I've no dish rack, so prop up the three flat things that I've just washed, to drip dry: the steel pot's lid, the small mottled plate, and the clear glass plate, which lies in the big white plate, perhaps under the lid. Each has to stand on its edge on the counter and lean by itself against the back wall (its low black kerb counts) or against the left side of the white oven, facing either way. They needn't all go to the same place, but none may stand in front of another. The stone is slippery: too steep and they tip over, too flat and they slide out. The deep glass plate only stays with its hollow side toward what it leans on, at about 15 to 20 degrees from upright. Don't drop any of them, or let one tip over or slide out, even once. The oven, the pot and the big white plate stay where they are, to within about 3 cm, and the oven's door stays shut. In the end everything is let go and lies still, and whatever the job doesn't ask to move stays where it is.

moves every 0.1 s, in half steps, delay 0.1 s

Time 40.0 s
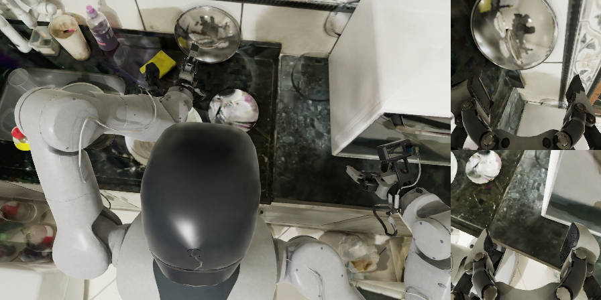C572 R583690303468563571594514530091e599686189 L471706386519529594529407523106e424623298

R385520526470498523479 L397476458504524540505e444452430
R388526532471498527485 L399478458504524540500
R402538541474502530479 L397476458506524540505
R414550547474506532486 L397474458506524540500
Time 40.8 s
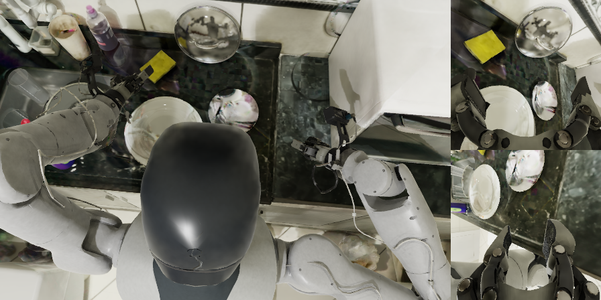C572 R551706320447565555580560506043e615677214 L435699369535539585578438496117e415609271

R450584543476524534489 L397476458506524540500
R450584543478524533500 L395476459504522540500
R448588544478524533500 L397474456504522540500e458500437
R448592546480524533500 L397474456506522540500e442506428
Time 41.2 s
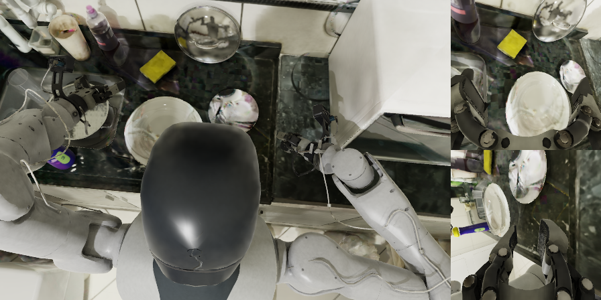C572 R540724332442558557558579479029e619681229 L413695358538550578592468476120e412607259

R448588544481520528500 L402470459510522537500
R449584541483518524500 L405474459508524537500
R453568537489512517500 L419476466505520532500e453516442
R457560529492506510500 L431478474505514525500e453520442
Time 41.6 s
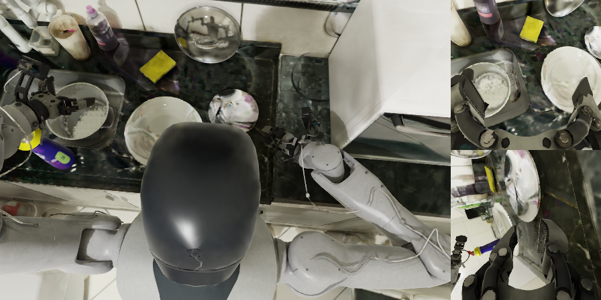C572 R533738341441553560541585466029e620687243 L396691350538556574591491460120e404608249

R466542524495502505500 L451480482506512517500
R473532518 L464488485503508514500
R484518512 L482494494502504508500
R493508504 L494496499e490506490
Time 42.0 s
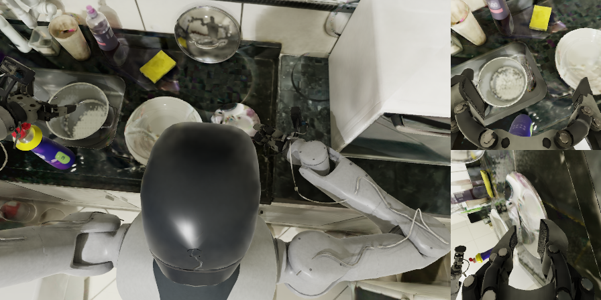C572 R526746346440553560537585463029e618692252 L387688346536559572588504453120e398611242

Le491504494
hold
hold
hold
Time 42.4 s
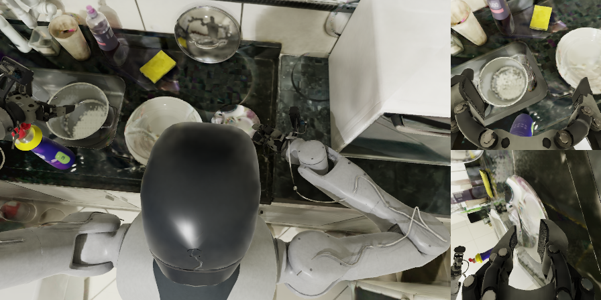C572 R526746346440553560537585463029e618692252 L387688346536559572588504453120e397611241

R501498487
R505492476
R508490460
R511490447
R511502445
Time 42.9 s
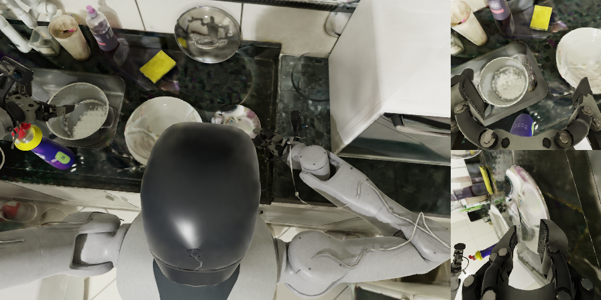C572 R527744338440553560537585463029e619690247 L387688346536559572588504453120e397611241

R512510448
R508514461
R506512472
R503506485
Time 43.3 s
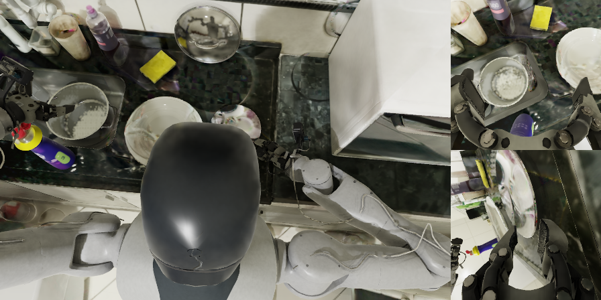C572 R528746331440553560537585463029e620687241 L387688346536559572588504453120e397611241

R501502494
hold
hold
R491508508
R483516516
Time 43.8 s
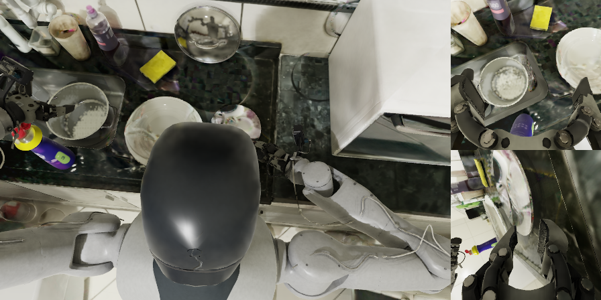C572 R528746330440553560537585463029e620687240 L387688346536559572588504452120e397611241

R477520519
R477520517
R479518517
R479516515
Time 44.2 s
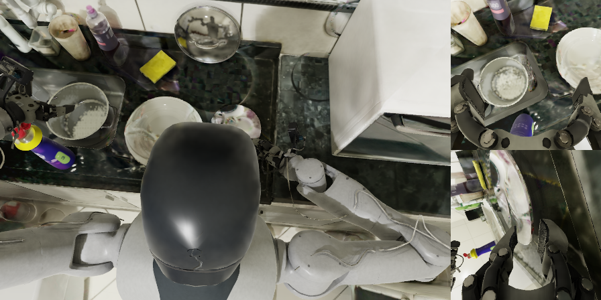C572 R525750334440553560537585463029e619691246 L387688346536559572588504452120e397611241

R488510509500498500472
R495504503500498500472
R500502500500500500485
hold
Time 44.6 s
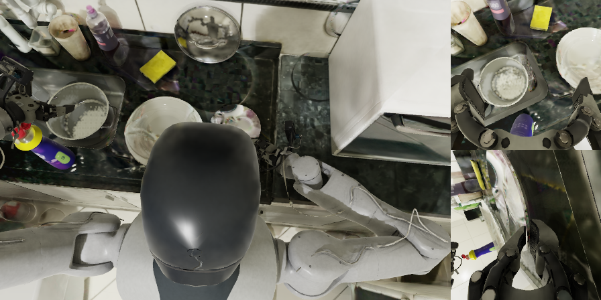C572 R523751336440553560538585463004e618693249 L387688346536559572588504452120e397611241

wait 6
R498484500
R498468500
R500456502
R501450506
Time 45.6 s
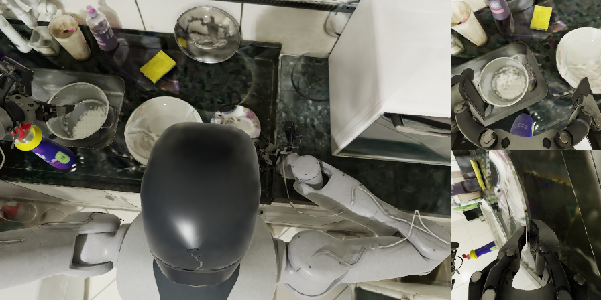C572 R523749335440554559538584461004e618692249 L387688346536559572588504452120e397611241

R499466506
R499480504
R500490502
R501492504
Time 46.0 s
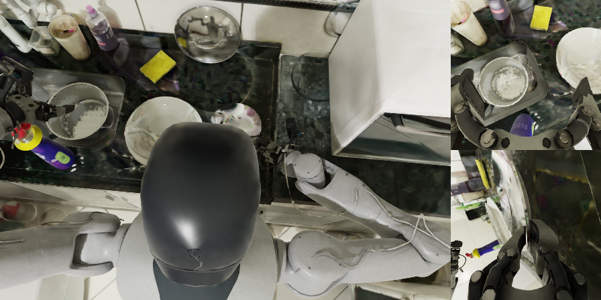C572 R523745335440554559538584462004e619691248 L387688346536559572588504452120e397611241

R499492504
R499492504
R501492504
R500496502
hold
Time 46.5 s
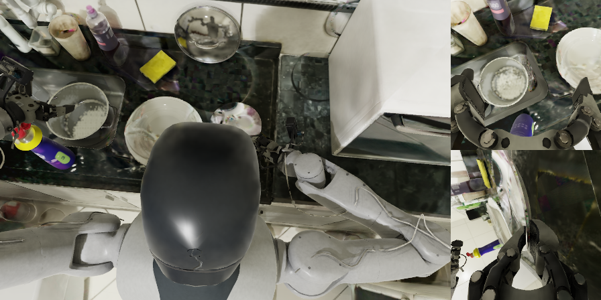C572 R523744336440553560538585463004e619691248 L387688346536559572588504452120e397611241

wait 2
R510494508500502492497
R518488517503504485497
R531474532507504476497
R543470540507506466497
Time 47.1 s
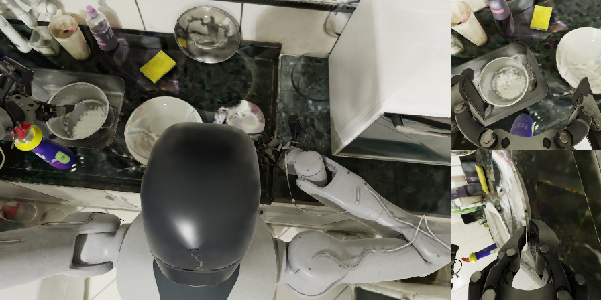C572 R527743338448559561546580462004e619690249 L387688346536559572588504452120e397611241

R554458552510508459497
R554454554511508457497
R555452558511508457497
R557454555511508457497
